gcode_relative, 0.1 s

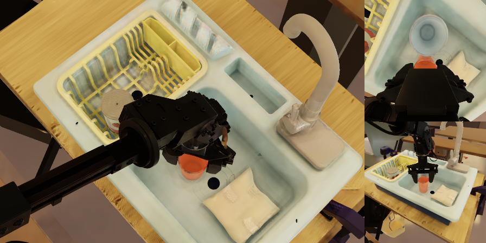R 278 -29 85, 2 2 -100, 53 -85 0, 40. Camera 123 -168 733, 26 27 -93, 72 -70 0

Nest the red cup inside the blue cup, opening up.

G91 G1 X-1.1 Y0.6 Z12.3 A0.1 B0.4 C0.0 S0.0
